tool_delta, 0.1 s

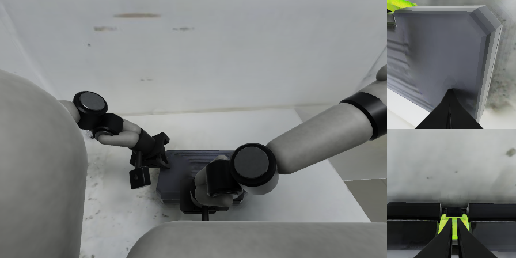R 19 472 206, -1 98 21, -100 0 -2, 5. L -76 457 310, 51 86 0, -86 51 0, 0. Base. Camera 543, 0 71 70, 100 1 0

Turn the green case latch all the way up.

R487500503500500500501 L502503503499501500500 B500500500
